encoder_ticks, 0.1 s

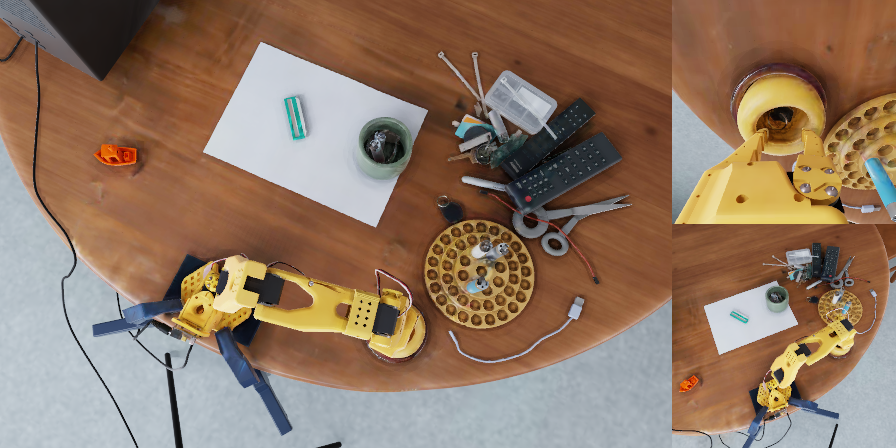R joints 77 22 -14 70 78, 61 -258 53, 5 -19 -98, 100 -4 5, 28. Camera -10 -197 880, 19 10 -98, 45 -89 0
2927,2301,1886,2850,2935,28

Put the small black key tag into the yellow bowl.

2913,2256,1862,2910,2936,27
